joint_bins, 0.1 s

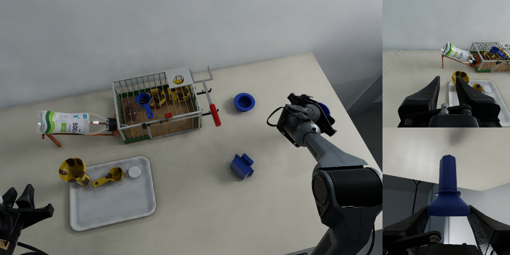R joints -8 113 -68 -73 45 -71, 417 -516 139, 32 -72 -61, 91 41 -1, 72. L joints 0 55 -31 3 12 -3, 303 298 259, 89 0 -46, -1 -100 -1, 32. Camera 68 -40 864, 46 -10 -88, -21 -98 0

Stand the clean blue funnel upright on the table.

128 130 129 125 127 132 144 128 128 128 128 128 128 82
